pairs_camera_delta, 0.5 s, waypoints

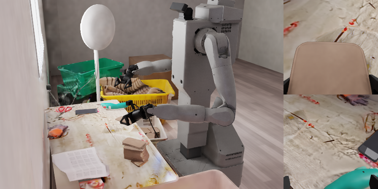R -169 -64 2327, -46 66 -59, -86 -18 47, 89. L -103 160 1884, -72 32 62, 57 -25 78, 82. Camera 919, 0 -94 -34

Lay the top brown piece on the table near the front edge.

R: position x=+0 y=+0 z=+0 | L: position x=-49 y=-27 z=+188 rotation rx=-0.1 ry=+3.6 rz=+1.5 grip=-10
